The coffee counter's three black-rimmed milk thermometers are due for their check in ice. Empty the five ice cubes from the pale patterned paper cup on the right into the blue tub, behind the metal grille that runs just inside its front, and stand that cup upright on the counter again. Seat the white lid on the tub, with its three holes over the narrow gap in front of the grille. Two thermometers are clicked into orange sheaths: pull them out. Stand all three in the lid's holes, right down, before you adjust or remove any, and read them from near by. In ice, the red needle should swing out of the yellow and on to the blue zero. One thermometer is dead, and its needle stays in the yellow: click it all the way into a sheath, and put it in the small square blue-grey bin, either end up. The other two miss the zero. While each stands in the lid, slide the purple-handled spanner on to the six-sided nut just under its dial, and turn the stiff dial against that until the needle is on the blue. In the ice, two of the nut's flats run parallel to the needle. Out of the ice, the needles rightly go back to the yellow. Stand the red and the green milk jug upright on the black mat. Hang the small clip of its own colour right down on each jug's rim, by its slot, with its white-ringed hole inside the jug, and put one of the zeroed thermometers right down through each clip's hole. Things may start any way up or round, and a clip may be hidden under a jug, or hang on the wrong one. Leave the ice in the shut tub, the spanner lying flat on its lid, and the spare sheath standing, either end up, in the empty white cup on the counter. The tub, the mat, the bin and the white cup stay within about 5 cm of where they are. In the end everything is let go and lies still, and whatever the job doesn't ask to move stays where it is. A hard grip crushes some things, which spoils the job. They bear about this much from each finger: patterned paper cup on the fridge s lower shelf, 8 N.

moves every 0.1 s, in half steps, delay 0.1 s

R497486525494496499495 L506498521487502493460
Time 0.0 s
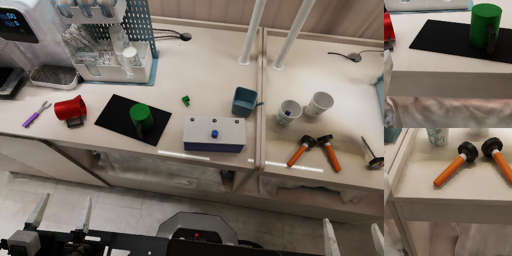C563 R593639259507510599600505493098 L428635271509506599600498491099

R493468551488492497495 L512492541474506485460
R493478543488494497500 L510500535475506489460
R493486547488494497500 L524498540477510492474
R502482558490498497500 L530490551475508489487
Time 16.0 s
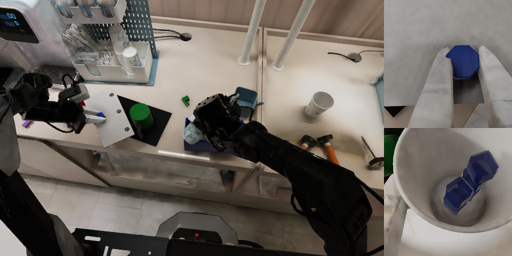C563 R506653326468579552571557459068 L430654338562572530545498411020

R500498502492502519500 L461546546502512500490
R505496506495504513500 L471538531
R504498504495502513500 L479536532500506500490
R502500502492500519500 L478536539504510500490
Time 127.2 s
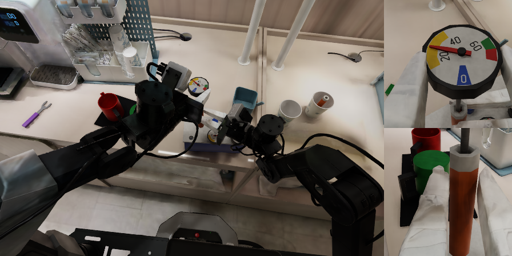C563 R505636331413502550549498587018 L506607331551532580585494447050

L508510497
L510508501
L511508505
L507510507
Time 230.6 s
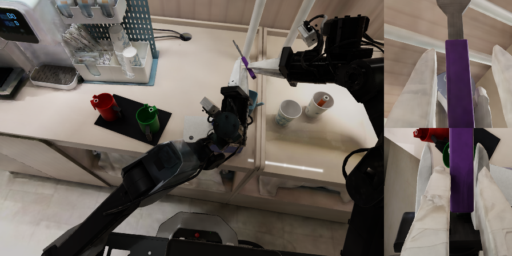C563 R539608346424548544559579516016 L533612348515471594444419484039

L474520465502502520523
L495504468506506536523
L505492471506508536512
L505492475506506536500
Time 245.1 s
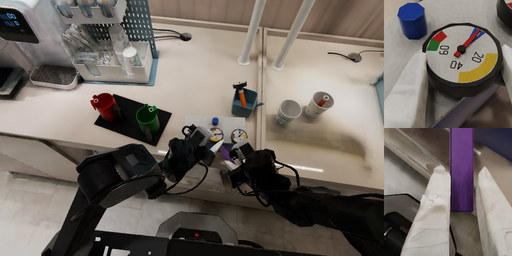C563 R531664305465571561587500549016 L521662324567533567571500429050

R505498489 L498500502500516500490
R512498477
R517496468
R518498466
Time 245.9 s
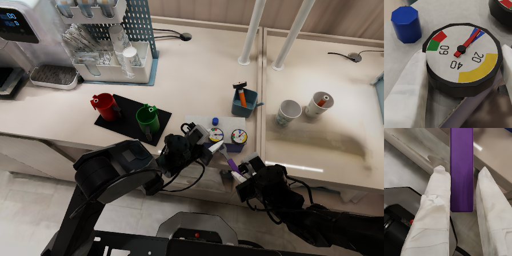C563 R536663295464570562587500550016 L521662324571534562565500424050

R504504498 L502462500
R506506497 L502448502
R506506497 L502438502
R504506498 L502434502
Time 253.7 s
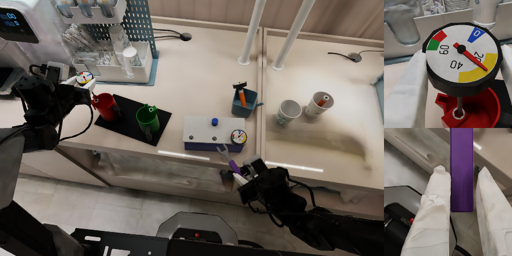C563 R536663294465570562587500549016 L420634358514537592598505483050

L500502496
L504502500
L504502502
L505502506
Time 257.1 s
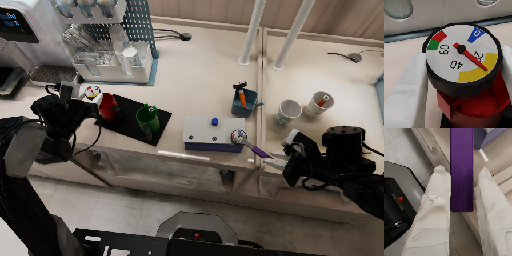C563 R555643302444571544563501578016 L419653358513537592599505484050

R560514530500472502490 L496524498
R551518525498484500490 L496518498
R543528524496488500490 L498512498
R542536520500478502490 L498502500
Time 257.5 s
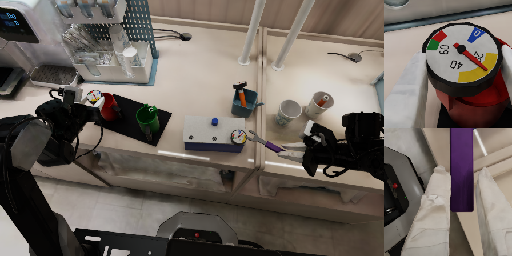C563 R563646305437570534547499588016 L419657357513537592599505484050

R547544523498484500490
R540554520494486501490 L498500500500500502514
R532556519498484502490 L498500500500500502513
R528554519498486502490 L498500500500500500511
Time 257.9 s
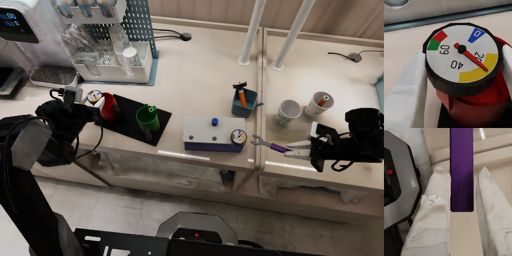C563 R571656309433570525534499594016 L419657357513537592598506483060

R504546516496492500490
R480534516
R481516510 L506476483
R492506501 L512452466
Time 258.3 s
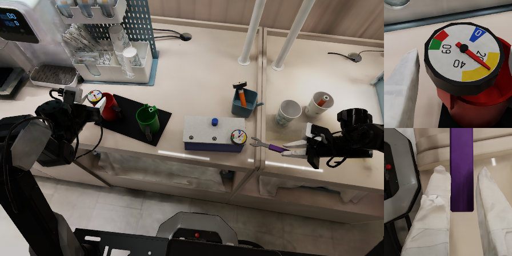C563 R571663312432570521531501595016 L419657356513538592598505484062

L514438464
L537454470
L561480471
L572492474500506498500
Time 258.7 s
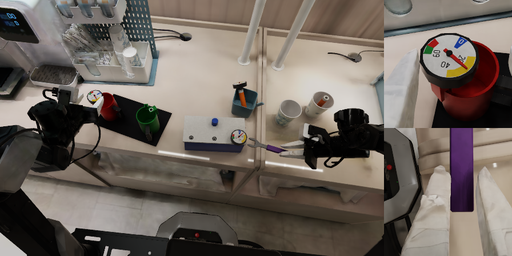C563 R570663312432570521531501595016 L425648350512537592599506485062

L572496476500506498500
L574496476
L582500475502506498500
L556500482502506498500
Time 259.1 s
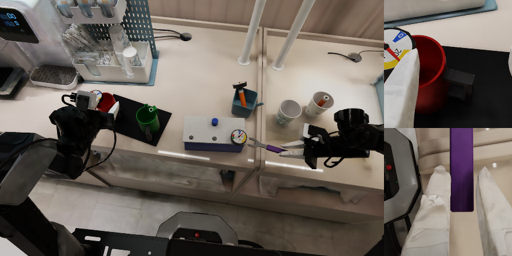C563 R570663312432570521531501595016 L436648347513537592599505484062

L554502482
L562502481500502498500
L582504475500508498500
L554502482500506500500
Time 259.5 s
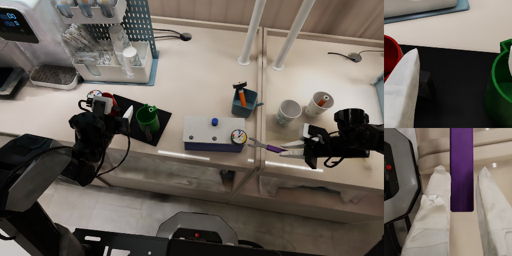C563 R570663312432570521531501595016 L449649343515536592598504482062

L554502482
L562502481502502498500
L584502477502508498500
L557504484500506498500
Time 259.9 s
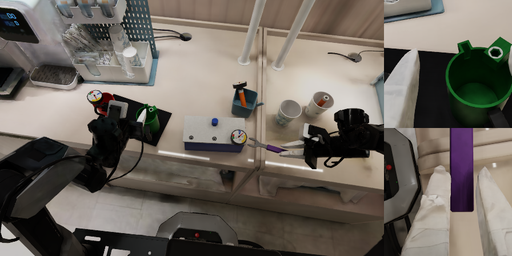C563 R570663312432570521531501595016 L458648340517535592598504481062

L554506482
L562506481500502500500
L582508475498508500500
L554508482498506500500
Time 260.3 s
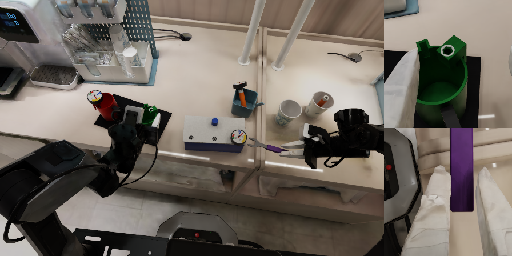C563 R570663312432570521531501595016 L471649336519535592598503479062

L554504482
L564506481500502498500
L584506475500508498500
L554506482
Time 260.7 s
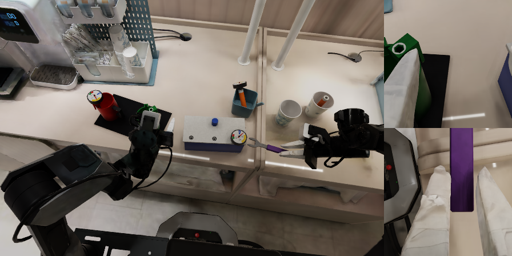C563 R570663312432570521531501595016 L483650333520535592597503477062

L552504482
L562506479
L582506473500506498500
L556506482500506500500
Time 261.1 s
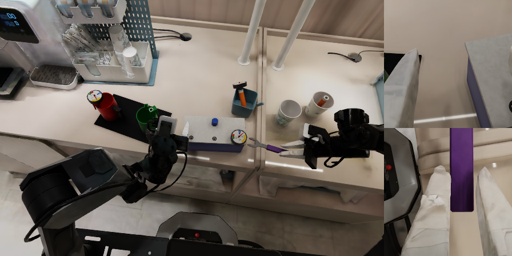C563 R570663312432570521531501595016 L494651329522534591597502476062

L552504482500504500500
L562504479
L582506473500506498500
L556506480500506498500
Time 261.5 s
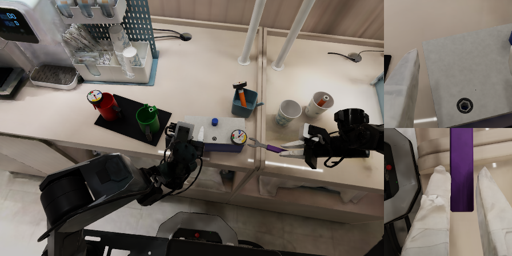C563 R570663312432570521531501595016 L505651326523534591597502475062

L552506482
L562504479500502500500
L580506473500506500500
L554506480
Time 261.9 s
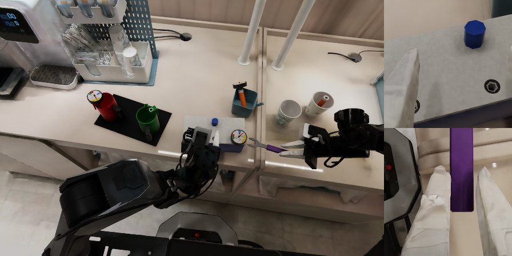C563 R570663312432570521531501595016 L514652323525534591596501473062

L552504480
L556502480500502498500
L562504477500506498500
L548506481
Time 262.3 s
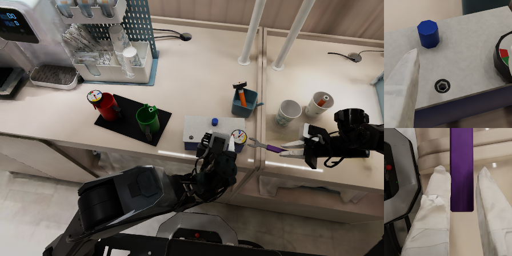C563 R570663312432570521531501595016 L526652319527534590596501471062

L527504489
L525502489
L525502491
L527502489
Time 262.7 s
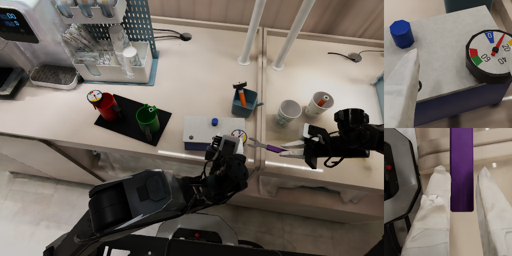C563 R570663312432570521531501595016 L531653318527534590596501471062

L521504490500502500500
L519504490
L517504490
L517504490
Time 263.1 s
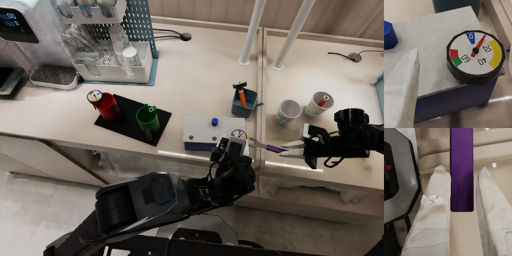C563 R570663312432570521531501595016 L534653317528534590596501470062

L519502492
L513502493
L508502495
L504502496
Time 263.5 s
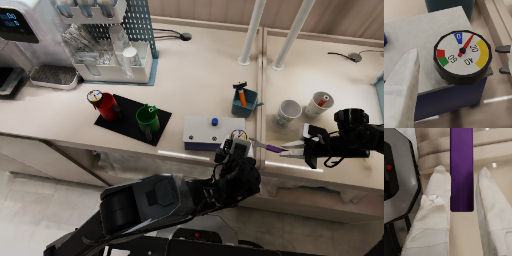C563 R570663312432570521531501595016 L536653317528534590595501470062

L502502496
L502502496
L502502496
L502502496
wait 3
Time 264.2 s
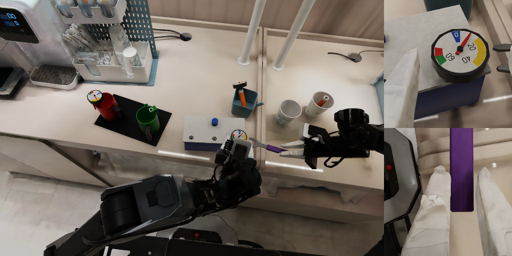C563 R570663312432570521531501595016 L537653316528534590595501470062

hold
R498498496 L501520506502502498500
R495498492500502502490 L503536512
R495498490 L499544512
R497496492 L500532520
R498496496 L503516524
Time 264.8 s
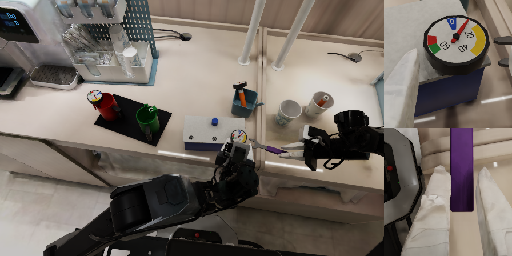C563 R570664311432570522532501595016 L538660317529533590595500469062

L505510524
L504508518
L504506516
L502504518500502500500
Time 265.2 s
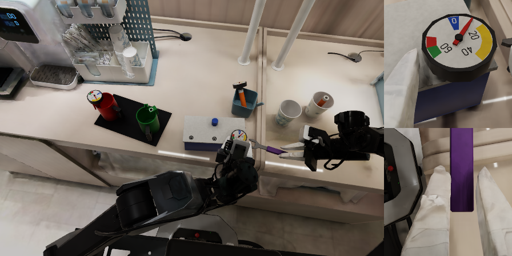C563 R570663311432570522532501595016 L539662320529533590595500469062

L502504520
L500502520
L500502514
L499500508
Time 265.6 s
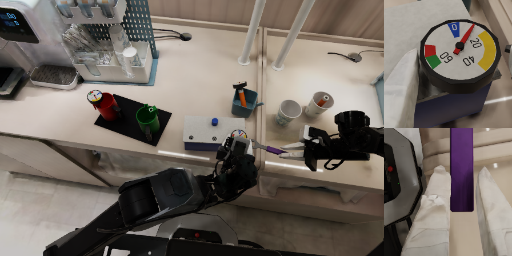C563 R570663311432570522532501595016 L539663322530533590595500468062

L499498506500500500460
L498498504500500500460
L498498504500500500460
L498498504500500500460
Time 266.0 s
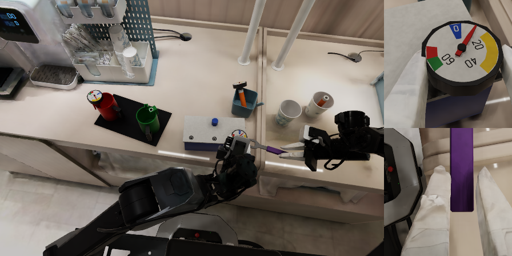C563 R570663311432570522532501595016 L539663323530533590595500468050

L498498504500500500460
L498498504
hold
hold
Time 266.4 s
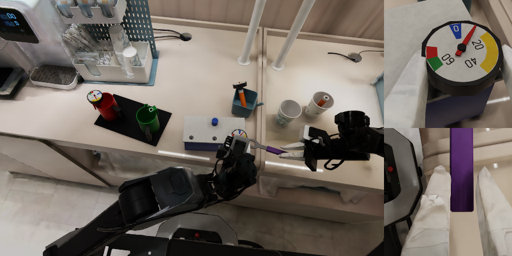C563 R570663311432570522532501595016 L539663323530533589595500468050

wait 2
R497502506
R493502511
R493502509
R489502509
R487502509
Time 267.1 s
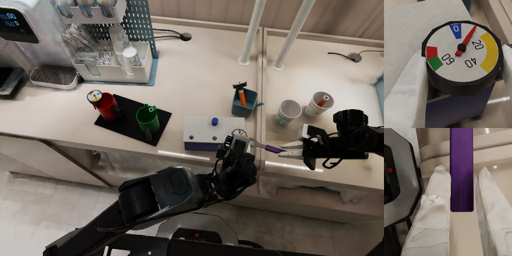C563 R569663312432570522532501595016 L539663323530533589595500468050

R491500507
R490500505
R487502505
R487502505
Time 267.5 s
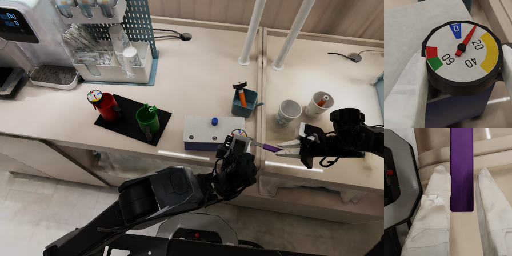C563 R567663313432570522533502594016 L539663324529533590595500469050

R484502504 L504500496
R484500504 L504500496
R486500503 L504500496
R488502503 L504500496
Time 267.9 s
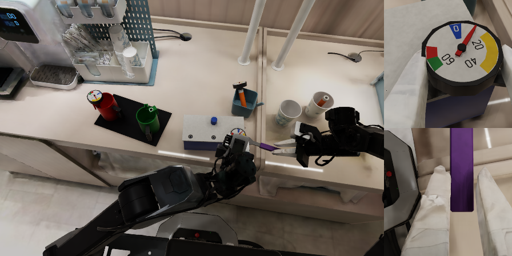C563 R565664314432570522532501595016 L539663324529533590595500469050

R487502505 L502500498
R488502503
R486500503
R487500505
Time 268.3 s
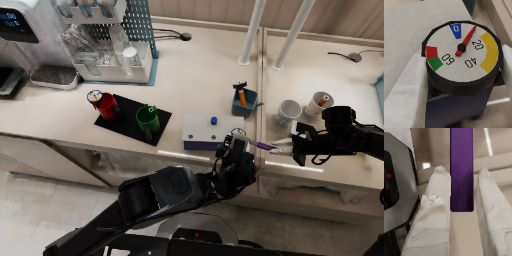C563 R563664314432570522532501595016 L539663324529533590595500469050

R488502503
R486502503
R485500506
R487500505
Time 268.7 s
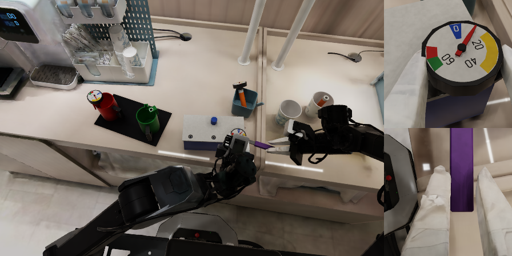C563 R561664315432570523533501595016 L539663324529533590595500469050

R492500501
hold
hold
hold
L500500498500514500490
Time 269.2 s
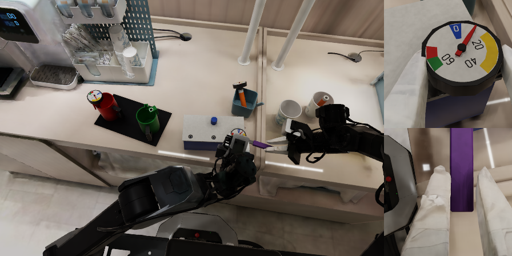C563 R560664316432570522532501595016 L539663324529533590595500469050

L500498498500526500490
L494500501500530500490
L494500503500530500490
L494500503500530500490
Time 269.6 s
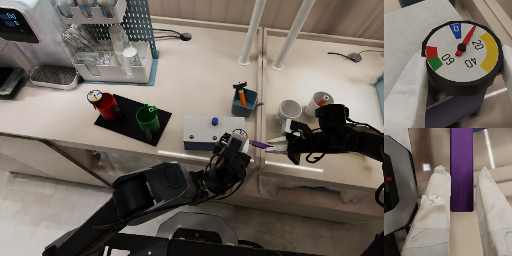C563 R560664316432570522532501595016 L540663323548533581586501449050

L494500501500530500490
L494502501500530500490
L494502501498530500490
L494502503498530500490
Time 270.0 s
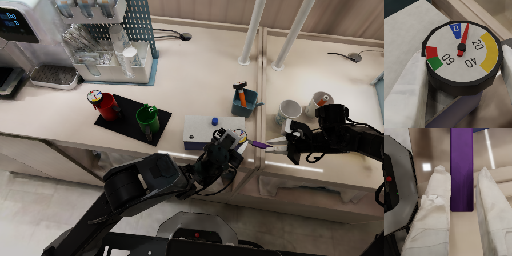C563 R560664316432570522532501595016 L540663323565533568572500431050

L496500502500530500490
L496500502500530500490
L496500502500530500490
L496502502498530500490
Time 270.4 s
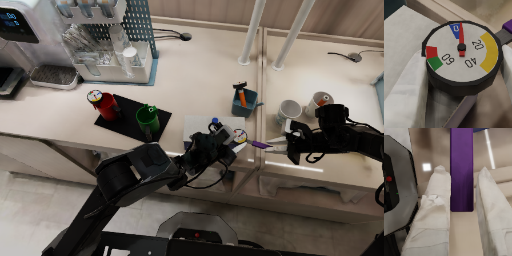C563 R559664315432570522532501595016 L539663323579533551554500416050

L496504502498530502490
L496506502498518502490
L496502502
hold
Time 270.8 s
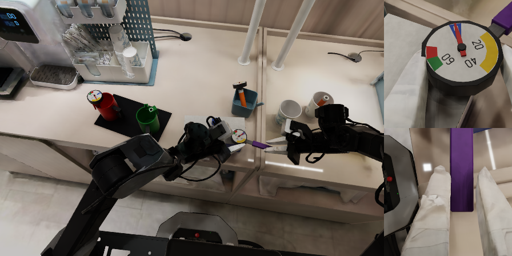C563 R559664315432570522532501595016 L539663323585533540542500409050

L498502502
L498504502
L496504502
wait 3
L500500500500488500490
L500500498500478500490
R512500495 L500502496500484500490
R525498489 L500504496
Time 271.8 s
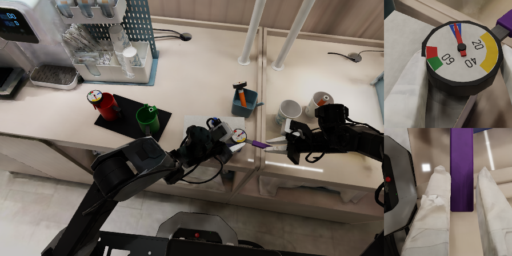C563 R559664316432570522531501595016 L539663323582533547550500413050

R535498486
R537498486
R541500486
R547500485
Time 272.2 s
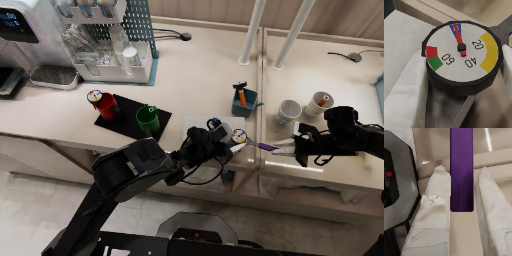C563 R566664313431570522531501595016 L539663323582533547550500414050

R531498491 L500488500
R512498497 L500472500
L502458500
L504444502
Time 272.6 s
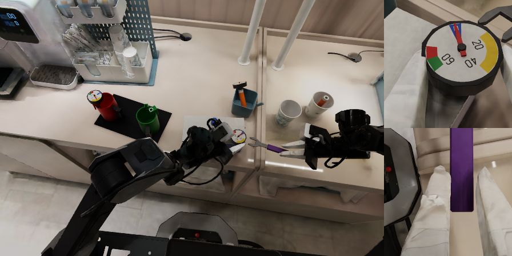C563 R571663312432570523532501595016 L539662322580537547551499414050

L504430504
L504426504504500496490
L504424504504500496490
L504424504504500496490
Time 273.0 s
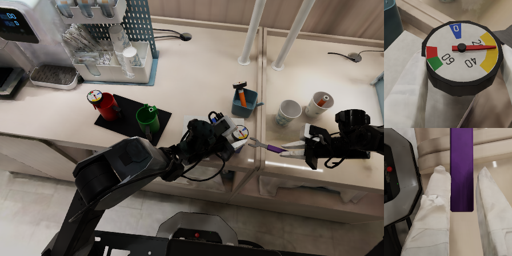C563 R571663312432570522532501595016 L539652322580537547550499414050

L504422504503500494490
L502422502503500494490
L487424507506496495490
L473426515506490495490
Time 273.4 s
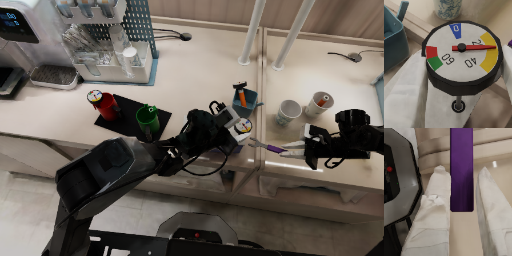C563 R571663312432570522532501595016 L538640322581536547551499414050

L450444523504482496490
L433460529503478494490
L425474528504478496490
L425480528504478496490
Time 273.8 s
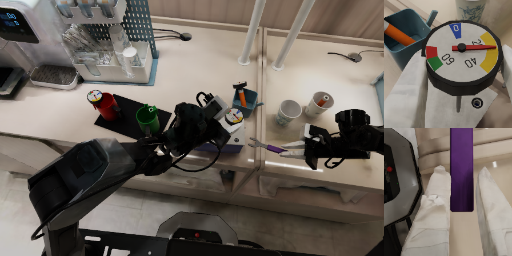C563 R571663312432570522532501595016 L527634326574535557561499421050

L425476528504476496490
L423476528504476496490
L446478520504484496490
L446478520504482496490
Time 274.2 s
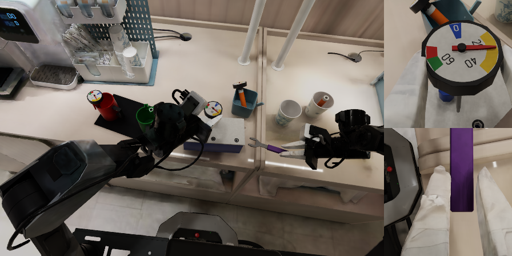C563 R571663312432570522532501595016 L514632330566534567572499430050

L436480523502478496490
L425476528504476496490
L446478522504484496490
L446480520504484496490
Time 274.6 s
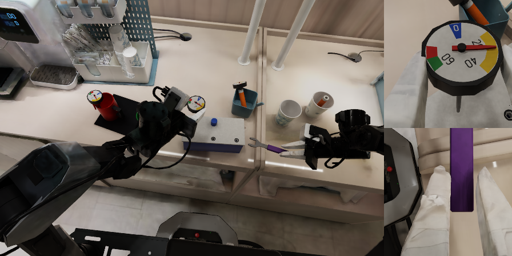C563 R571663312432570522532501595016 L503630334557533575580498440050

L434480523504480498490
L423476528504476498490
L444478520504482496490
L446482520504482496490
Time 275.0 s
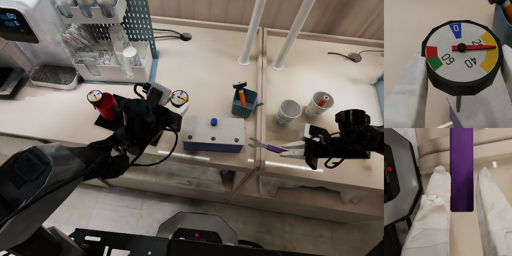C563 R571663312432570522532501595016 L491629338547533582587497451050

L434482523504478498490
L422480526504476498490
L446480518504484498490
L444482520504482498490
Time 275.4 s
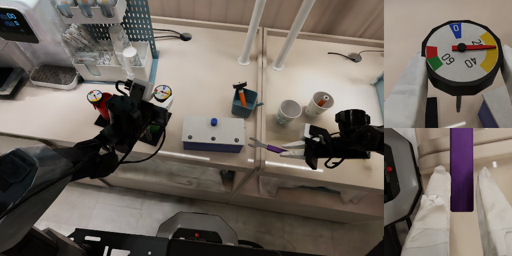C563 R571663312432570522532501595016 L479628341536533587593497463050

L434482523504478496490
L424480524504476496490
L444482518504484498490
L454486517504486498490
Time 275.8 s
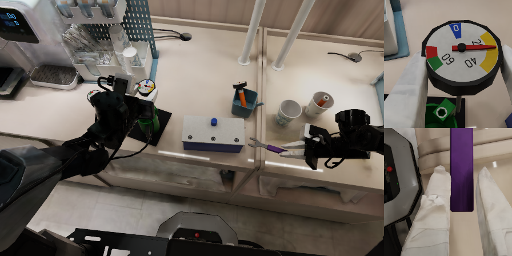C563 R571663312432570522532501595016 L468626345525532591597496475050

L458492517504484498490
L460494516504484498490
L471494513504490500490
L487500507504494500490
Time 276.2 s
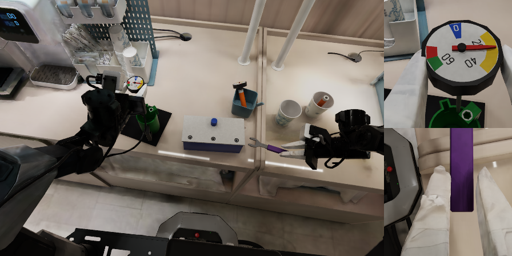C563 R571663312432570522532501595016 L462626347518531593598495482050

L500504504
L506510503
L510510503
L510508503
